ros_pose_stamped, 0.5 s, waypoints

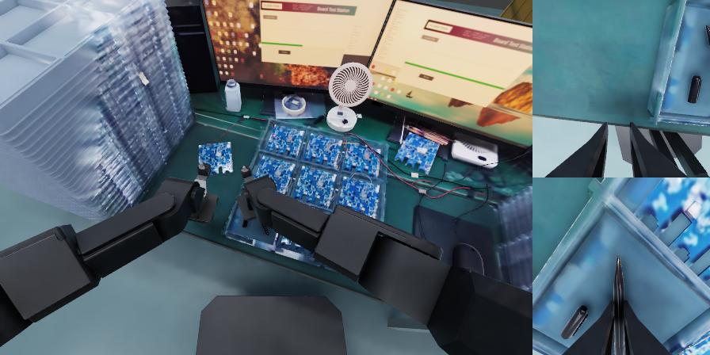R 492 51 23, 13 6 -99, 40 -92 0, 9. L 456 192 82, 14 -3 -99, -18 -98 0, 21. Base. Camera 216 25 677, 51 0 -86, 1 -100 0
right_pose: {position: {x: 0.4916, y: 0.0509, z: 0.0231}, orientation: {x: -0.976, y: -0.205, z: -0.070, w: 0.015}}
right_gripper: {position: 0.0087}
left_pose: {position: {x: 0.4562, y: 0.1924, z: 0.0816}, orientation: {x: 0.993, y: -0.091, z: 0.072, w: 0.007}}
left_gripper: {position: 0.0210}
base: {forward: 0.0000, left: 0.0000, turn_left: 0.000}

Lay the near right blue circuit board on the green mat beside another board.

right_pose: {position: {x: 0.4884, y: 0.0575, z: 0.0391}, orientation: {x: -0.977, y: -0.205, z: -0.061, w: 0.019}}
right_gripper: {position: 0.0217}
left_gripper: {position: 0.0221}
